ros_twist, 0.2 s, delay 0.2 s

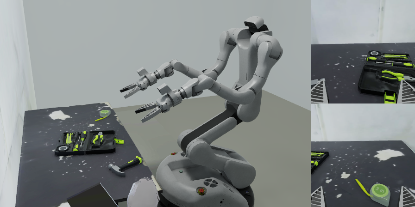R 512 -234 164, 91 0 -42, 0 -100 -1, 119. L 523 228 188, 92 0 -39, 0 -100 0, 119. Base. Camera 924 1759 835, -28 -90 -34, -95 30 0

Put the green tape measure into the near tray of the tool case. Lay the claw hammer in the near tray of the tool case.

right_twist: {linear: {x: 0.000, y: 0.000, z: -0.002}, angular: {x: 0.00, y: 0.00, z: 0.00}}
right_gripper: {position: 0.119}
left_twist: {linear: {x: 0.000, y: 0.000, z: -0.004}, angular: {x: 0.00, y: 0.00, z: 0.00}}
left_gripper: {position: 0.119}
cmd_vel: {linear: {x: 0.046, y: 0.000}, angular: {z: 0.00}}
